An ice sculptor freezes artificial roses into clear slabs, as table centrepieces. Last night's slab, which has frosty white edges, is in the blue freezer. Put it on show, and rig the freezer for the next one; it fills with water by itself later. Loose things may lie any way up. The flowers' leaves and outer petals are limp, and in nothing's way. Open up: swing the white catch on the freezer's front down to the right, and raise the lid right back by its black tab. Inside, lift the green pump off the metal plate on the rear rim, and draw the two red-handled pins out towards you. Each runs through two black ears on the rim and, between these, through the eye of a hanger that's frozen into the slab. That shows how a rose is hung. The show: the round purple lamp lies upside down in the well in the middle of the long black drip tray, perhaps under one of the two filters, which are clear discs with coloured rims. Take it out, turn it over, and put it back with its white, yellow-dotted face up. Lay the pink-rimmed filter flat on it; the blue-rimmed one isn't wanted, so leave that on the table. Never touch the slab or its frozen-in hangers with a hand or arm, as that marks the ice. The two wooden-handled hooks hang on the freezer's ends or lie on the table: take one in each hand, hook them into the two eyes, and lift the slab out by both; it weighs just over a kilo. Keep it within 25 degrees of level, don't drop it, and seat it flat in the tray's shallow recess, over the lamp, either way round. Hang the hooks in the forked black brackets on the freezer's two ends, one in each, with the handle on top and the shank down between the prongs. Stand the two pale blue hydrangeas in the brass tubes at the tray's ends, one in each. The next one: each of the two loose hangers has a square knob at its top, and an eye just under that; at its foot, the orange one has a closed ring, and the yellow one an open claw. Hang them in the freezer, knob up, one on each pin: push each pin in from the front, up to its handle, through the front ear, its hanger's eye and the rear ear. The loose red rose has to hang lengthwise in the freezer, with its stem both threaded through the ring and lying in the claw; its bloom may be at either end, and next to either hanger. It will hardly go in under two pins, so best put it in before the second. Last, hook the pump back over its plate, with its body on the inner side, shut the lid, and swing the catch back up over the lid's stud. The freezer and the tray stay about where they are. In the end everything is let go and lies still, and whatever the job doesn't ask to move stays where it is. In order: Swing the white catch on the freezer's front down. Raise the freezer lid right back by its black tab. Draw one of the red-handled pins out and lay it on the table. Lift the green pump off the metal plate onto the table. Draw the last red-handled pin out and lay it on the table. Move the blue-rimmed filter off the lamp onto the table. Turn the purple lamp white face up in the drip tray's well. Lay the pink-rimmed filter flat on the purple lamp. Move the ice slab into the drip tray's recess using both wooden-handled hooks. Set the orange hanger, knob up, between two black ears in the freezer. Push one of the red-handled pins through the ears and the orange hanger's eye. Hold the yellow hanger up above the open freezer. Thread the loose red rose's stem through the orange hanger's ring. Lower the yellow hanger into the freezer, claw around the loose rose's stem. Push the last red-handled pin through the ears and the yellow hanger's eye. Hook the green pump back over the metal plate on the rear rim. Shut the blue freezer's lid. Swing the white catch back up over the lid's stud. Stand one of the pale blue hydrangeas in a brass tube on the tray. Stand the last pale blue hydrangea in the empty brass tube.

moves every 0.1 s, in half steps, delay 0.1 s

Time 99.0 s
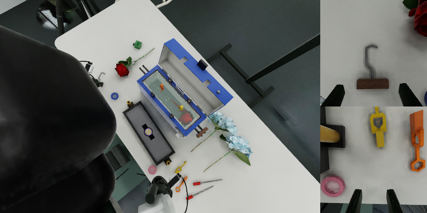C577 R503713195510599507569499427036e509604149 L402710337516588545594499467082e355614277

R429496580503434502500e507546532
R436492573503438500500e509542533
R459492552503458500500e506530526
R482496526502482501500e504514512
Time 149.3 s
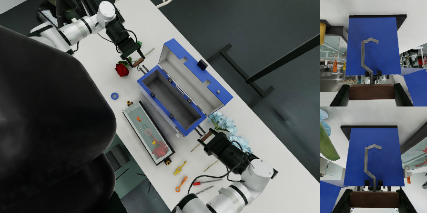C577 R553675257448561560425501434064e530617194 L473674348555554436576501566064e400624341

R487504515 L516504487
R486504512 L516502484
R486504517 L518502481
R487504515 L513502482
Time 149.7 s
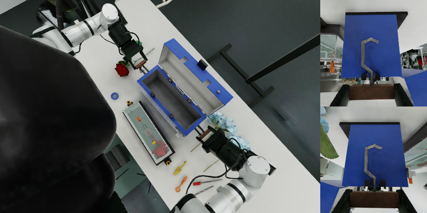C577 R551675260448561560425501434064e529618194 L477675345555554436575501566064e401625339

R490508510 L506510487
R493514507 L507516490
R494510505499500502519 L505512493499498502519
R497504505499500502519 L501504498500498500519
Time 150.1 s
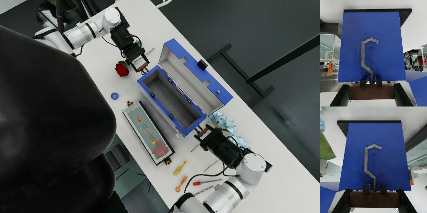C577 R549677261448561560425500434068e528619195 L479676343555554436575501566068e402626338

R499500504500500500514 L498502499500500500515
hold
hold
hold
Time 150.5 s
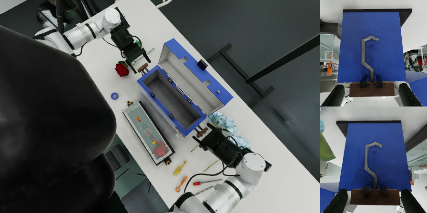C577 R549677262448561560425500434081e528619195 L479677343555554436575501566082e401626338

hold
R501496498 L495498507
R505492493 L490492510
R507490490 L490488515
R510490490 L491490513
R509492491 L490490510
